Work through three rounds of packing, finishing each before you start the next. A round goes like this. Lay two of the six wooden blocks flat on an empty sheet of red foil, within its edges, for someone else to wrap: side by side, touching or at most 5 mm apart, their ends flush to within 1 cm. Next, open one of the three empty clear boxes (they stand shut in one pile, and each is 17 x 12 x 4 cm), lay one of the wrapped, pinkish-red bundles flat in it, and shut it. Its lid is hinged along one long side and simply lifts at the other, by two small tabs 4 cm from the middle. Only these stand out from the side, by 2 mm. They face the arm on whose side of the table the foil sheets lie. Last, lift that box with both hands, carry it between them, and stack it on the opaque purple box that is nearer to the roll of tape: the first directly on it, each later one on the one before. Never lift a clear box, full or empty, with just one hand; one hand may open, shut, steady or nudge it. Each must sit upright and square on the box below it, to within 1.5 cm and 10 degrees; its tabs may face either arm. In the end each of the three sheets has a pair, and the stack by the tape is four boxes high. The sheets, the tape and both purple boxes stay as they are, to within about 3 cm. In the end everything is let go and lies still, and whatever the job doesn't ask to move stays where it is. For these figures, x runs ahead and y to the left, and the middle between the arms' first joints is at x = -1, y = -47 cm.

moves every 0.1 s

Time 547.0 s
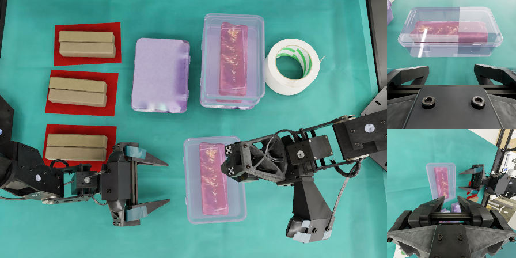C578 R521645262443581488418442498037 L491667258587550505494499600064

R534530499500497500481 L507504501
R534531498500497500482 L507504500
R534530498500497500489 L507503500
R524534498500497499487 L507504501
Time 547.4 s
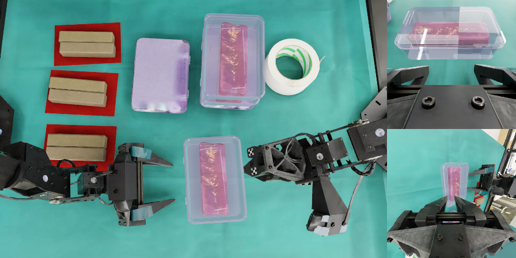C578 R530654262442581487419441498017 L494668258587550505495499600064

R513536498501497499488 L508504502
R508536498501498499495 L507504501
R508525499 L505502500
R504520499501498499494 L503501501499499500500
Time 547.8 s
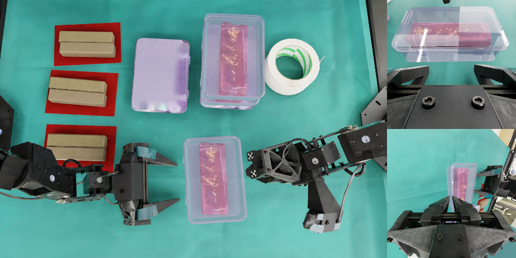C578 R531663261442580486420441497003 L495669258587550505495498600064

R502520499502499498494 L503502500
R500520500 L504502500
R500517500 L503502501
R498512500 L503501501
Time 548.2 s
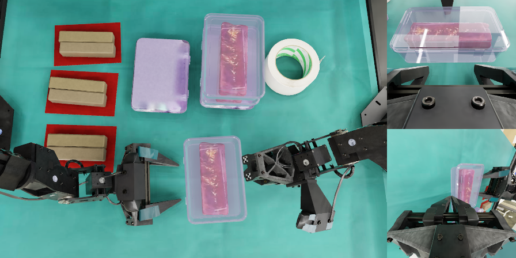C578 R530669261443581486419442495000 L496670258587550506494499600064

R499508500 L502500501
R498505500 L504500500
R497503499 L506500501
R497502500 L507499501
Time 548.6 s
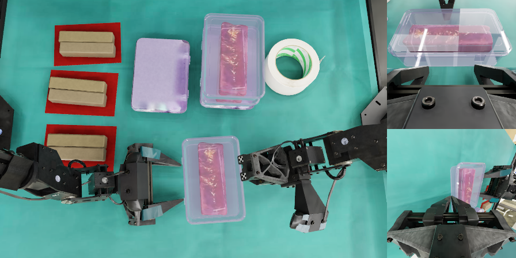C578 R528670261443581487419442496000 L498670258586550506494499600064

R497501500 L506500502
R497500499 L506498501
R497499499 L506497501
R496498499 L506496501
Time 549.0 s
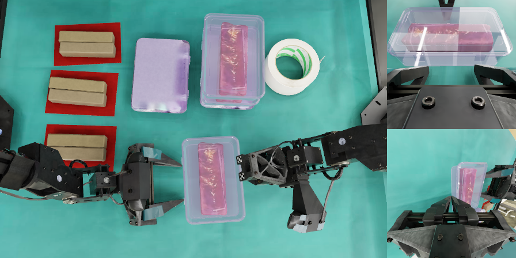C578 R528671261444582487418443497000 L498670258586551505494500600064

R497498499 L506497502
R497497499 L506497502
R497498499 L506496502
R497498499 L506496502
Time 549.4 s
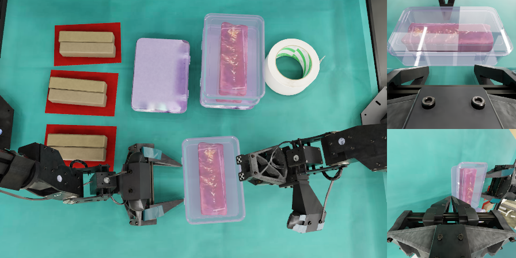C578 R528671261444582487418443497000 L498670258586551505494500600064

R497497499 L506496501
R497498499 L506496502
R497497499 L506496503
R497498499 L505496501
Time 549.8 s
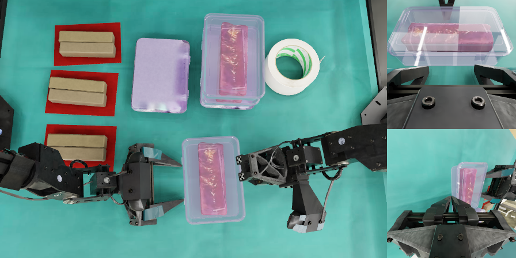C578 R528671261444582487418443496000 L498670258586551505494500600064

R497498499 L505496501
R497497499 L507495502
R497498499 L506496502
R497497499 L506495502
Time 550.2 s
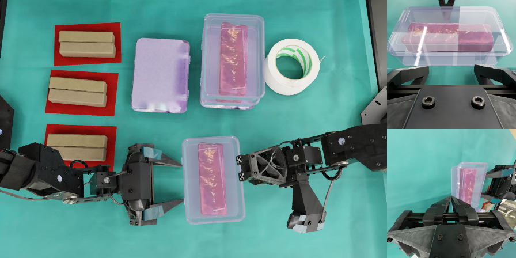C578 R528671261444582487418443496000 L498670258586551505494500600064

R497498499 L506496502
R497497499 L506496502
R497498499 L506496502
R496497500 L506496501
R497498499 L506496501
R497498499 L506496502
R497484501 L506481504500499497500
R498472502 L507466504500499495500
R498457504501500502500 L508449507499499493500
R497450506502501503500 L506442508499499493500
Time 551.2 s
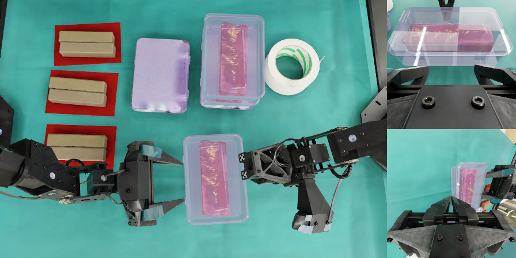C578 R529663261445583487417445497000 L498662258587549505494499600064

R496447507503499503500 L506439509500499492500
R496448507502499503500 L506440510500499492500
R496448508501500503500 L505441510500499492500
R496448508501501503500 L506440510499499492500
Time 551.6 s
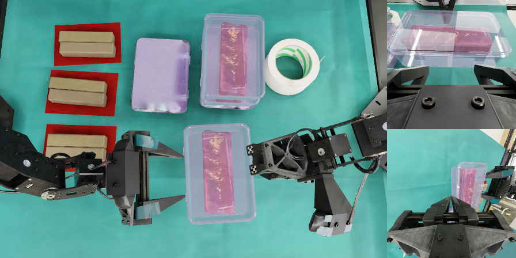C578 R529647263445583488417444495000 L499646260589545505495499600065

R497448510502502503500 L506441513499499492500
R498449513502502502500 L507442515499499492500
R500462524503504502500 L510456526499500492500
R502476534504505503500 L511469537499500492500
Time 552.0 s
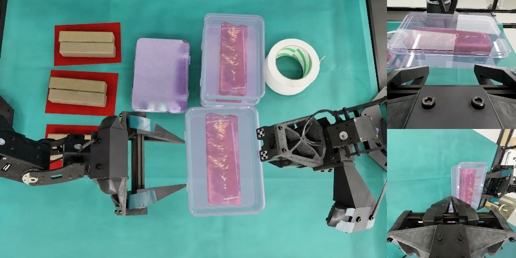C578 R530633268445583492417444496000 L500633266592540504496500600065

R500487532505504503500 L511480534500501494500
R500491534504504503500 L510485538501501494500
R501495536504504503500 L510487540502502494500
R500495533503504503500 L509487538503502494500
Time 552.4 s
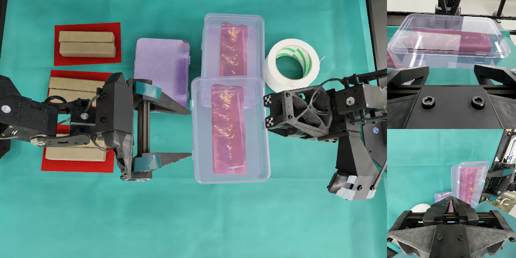C578 R532631280445583499417445498000 L502631278593537502497502600065

R500496534501503503500 L510489538503502494500
R501496535500502503500 L511489539502502493500
R501497531499502503500 L511490535502502493500
R501497530499503503500 L511490535501503493500
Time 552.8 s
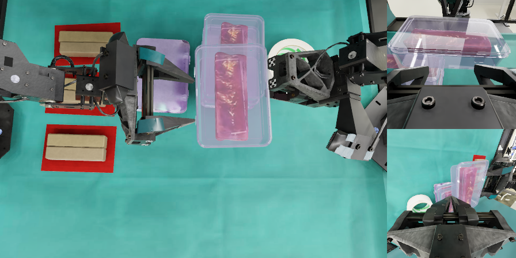C578 R534631293444583502417444500000 L503631291594533502498501600065

R502498530499502502500 L513490535501504493500
R502498527499503502500 L513489531501503494500
R502499525498502502500 L513489529501503494500
R501500520498501502500 L512490525501503494500
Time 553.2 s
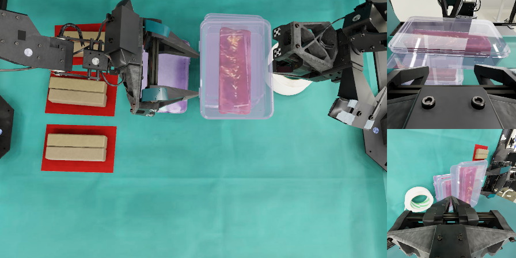C578 R536631304443582504418443502000 L505631303595530499501500600065

R500500519 L512490523501503494500
R499501515499501501500 L511491518500502495500
R498500507 L509491510500502496500
R497501504 L508492507500501495500
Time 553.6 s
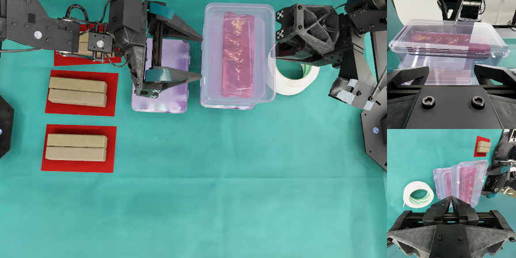C578 R537631310443582505418443503000 L507631310596527498502499600065

R496503503 L508495506500501495500
R497503504 L508495507499501496500
R497503504 L508495506500501496500
R497503503498500501500 L508495506500501496500
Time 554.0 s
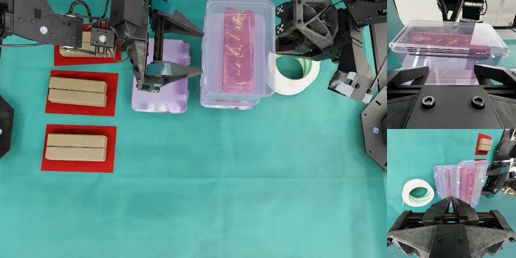C578 R538633313443582505418443503000 L507633313597526498503499600065

R496503503 L508495505500501496500
R496503503 L508494505500501496500
R496502500 L507494501500501496500
R496502497 L507492499500501497500
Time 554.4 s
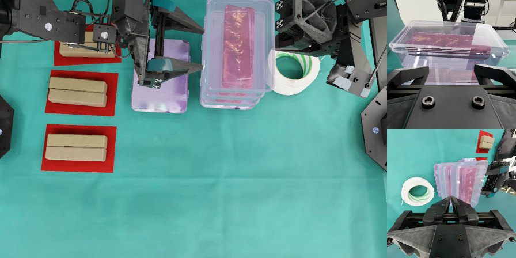C578 R538634315443582505418443504000 L508634315597525497503500600065

R495500496 L507491498500501497500
R495500496 L507490498500501497500
R496500495 L507491497500501497500
R495499496 L506491497
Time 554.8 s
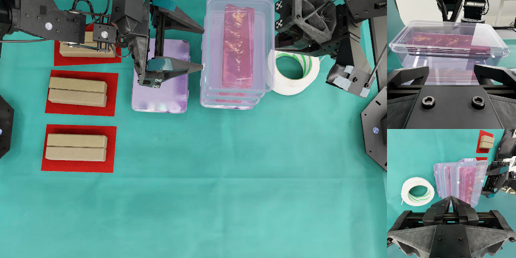C578 R538634315444582505418443504000 L508634315597525497503500600065

R495499496 L507490498500500497500
R495499496 L507490498500500497500
R496500496 L507490497500500497500
R496500495 L507490497500500497500
R495500495 L507490497
R496500494 L506492496
R496500494 L507490497500501497500
R496500494 L507490496500501497500
R495499494 L507490496500501497500
R495499495 L507491497
R496500494 L507491497
R495500493 L506491497
R495500494 L506491497
R495499494 L507491497
R494504495 L505495497
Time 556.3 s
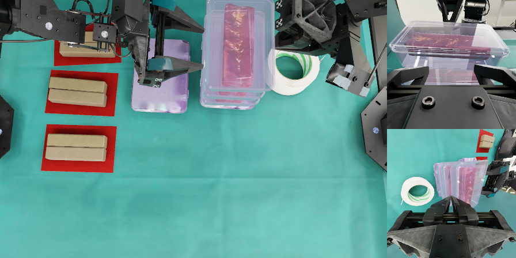C578 R538634316444582505418443504000 L508634315597524498503500600065

R493509496 L504499498500501497500
R493512495 L504503497500501497500
R492513493 L504506496
R493513492 L505506494
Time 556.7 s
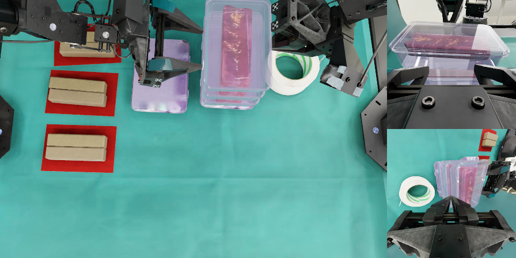C578 R538638317444583505417444504000 L507638316597524498502499600065

R494511492 L505505494
R494508491 L505504493
R494506491 L505503493
R494504491 L504502494
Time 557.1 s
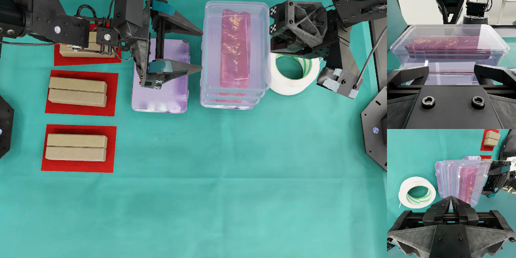C578 R538640317444583505418444504000 L507640317597523498502500600065

R495504492 L504500495
R496503494 L503501496
R496500496 L502501499
R499501497 L500502499
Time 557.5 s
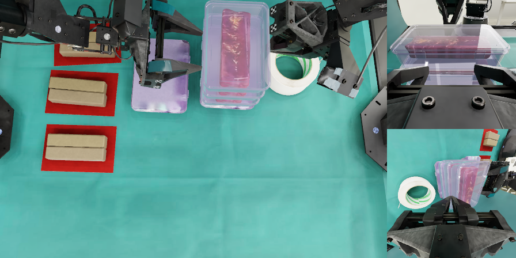C578 R537640317443582505418443504000 L507640317598522498503500600065

R501499498 L499501501
R504500498 L497500499
R507500498 L494500499
R508501497 L493499501
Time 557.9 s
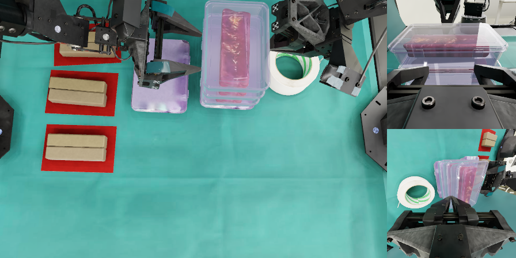C578 R538639318442581505419441504000 L506640316597522496504499600065

R507503497 L494500501
R506505495 L497498501
R505506495 L498498500
R505507494 L498498501
R505507495 L498498501
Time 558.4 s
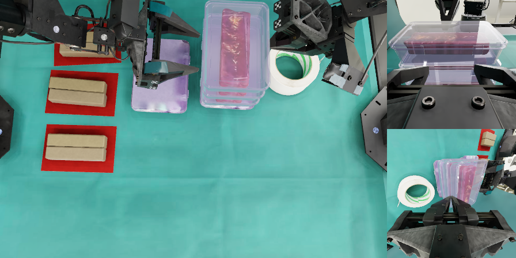C578 R538639318441581505419441504000 L506641317597522496504499600065

R506507494 L498497501
R504505496 L499496500
R502502497 L500497501
R501502498 L500498501
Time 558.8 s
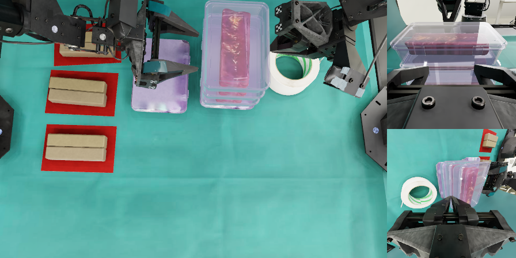C578 R539640317442582504418442504000 L505640317597522497504500600065

R501500499
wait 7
R504489501 L490495500500498500500
R508478500 L480488501500497500500
R512466501 L479484502500492500500
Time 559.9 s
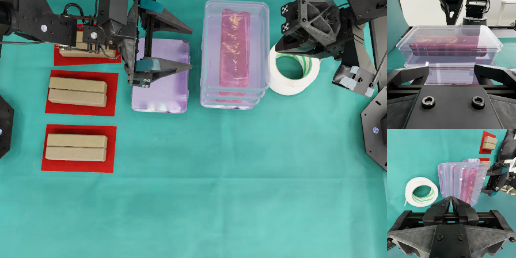C578 R542636316443582503418443503000 L501637317598521500500500600065

R513459502 L482483502500487501500
R512463503 L488487499500488501500
R516466502501501501540 L490487496500488501500
R521466502501501501540 L489488496500487501500
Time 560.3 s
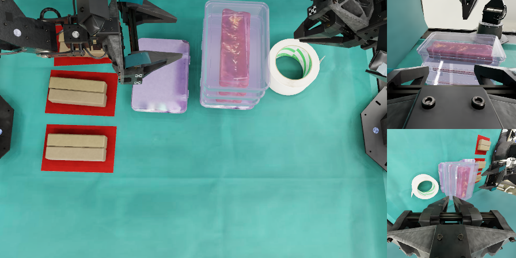C578 R548625315443582503418443503019 L496631319596521516484499599065

R521470502501501501540 L490489497500488501500
R517475503500501501535 L485488496499490501500
R513481502500500500522 L482487497499492501500
R509484501500500501510 L482488498500493501500
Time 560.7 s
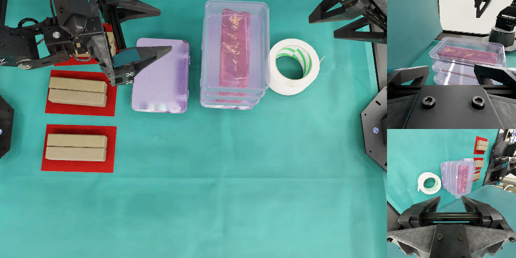C578 R555618315443582503418443504064 L491625319594521529471500596065

R507488501 L485492497500495501500
R503491502 L492498496
R500494502 L493501496
R498495503 L493500496500500502500
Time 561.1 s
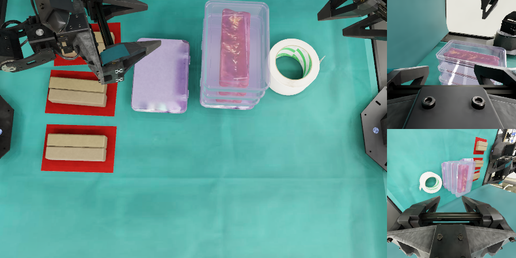C578 R557616315443582503418443504064 L486621319592520533466501594065

R497496502 L493500497
R497496502 L494501497
R497496502 L495502497
R498497502 L495500498501500502500
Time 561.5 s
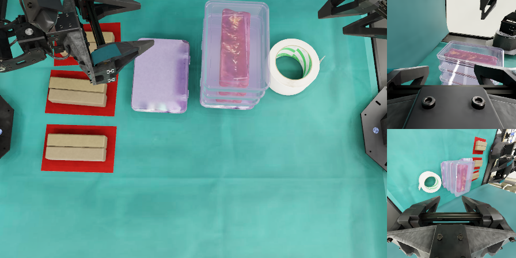C578 R556615316442581504419442504064 L484620319592520533466500594065

R498499501 L494501499
L497503499
L499506499
L500507500
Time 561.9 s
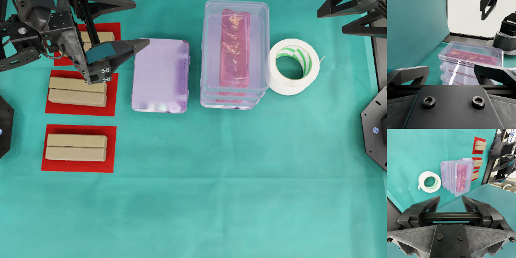C578 R556615316442581503419442504064 L482619319592521533466501594065

L501505500
L501506500
L501506500
L501505500
L501504500
L501502500
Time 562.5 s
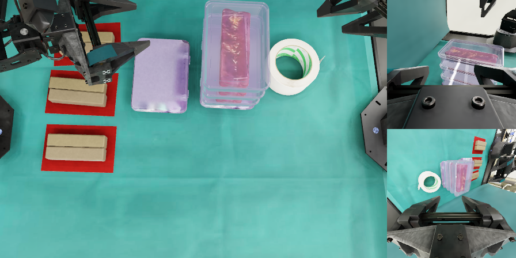C578 R556615316442581504419442504064 L483620319592522533466499594065

hold
hold
hold
hold
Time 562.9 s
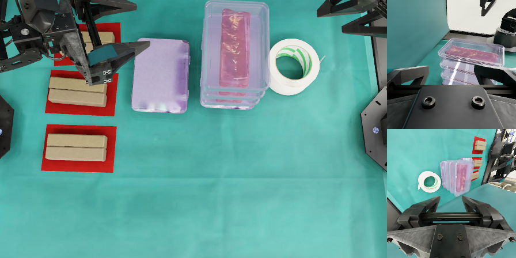C578 R556615316442581504419442504064 L483620319592522533466499594065

hold
hold
hold
hold
